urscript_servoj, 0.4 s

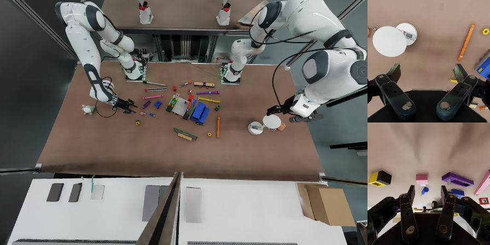R joints 3 14 -9 -144 72 131 29, 427 -431 58, 7 69 -72, -99 12 2, 50. L joints 2 11 0 -81 1 90 -6, 607 546 436, -4 3 -100, 12 -99 -4, 84. Camera 877 25 1053, -31 0 -95, -2 100 0
servoj([0.0488, 0.2506, -0.1496, -2.5184, 1.2549, 2.2886, 0.5145]) # right
rq_move(105) # right
servoj([0.0404, 0.1913, -0.0067, -1.4173, 0.0200, 1.5728, -0.1025]) # left
rq_move(0) # left

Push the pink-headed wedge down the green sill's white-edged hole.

servoj([0.0502, 0.3259, -0.1235, -2.4620, 1.3367, 2.2927, 0.4574]) # right
rq_move(104) # right
